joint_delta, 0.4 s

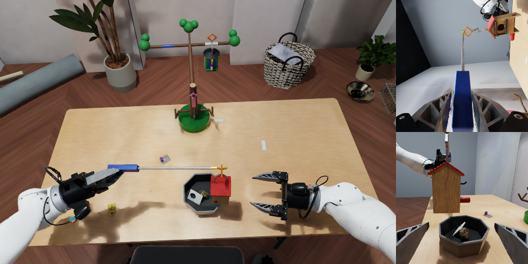R joints -47 -27 6 -72 75 -40 66, 369 -176 140, 16 99 -7, 99 -16 -1, 80. L joints 101 -23 -75 -91 68 -45 59, 376 210 264, 36 -91 21, 19 -15 -97, 22. Camera 5 -15 974, 57 1 -82, 1 -100 -1

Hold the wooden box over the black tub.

R494473500522515483536501 L492509515501495504503478
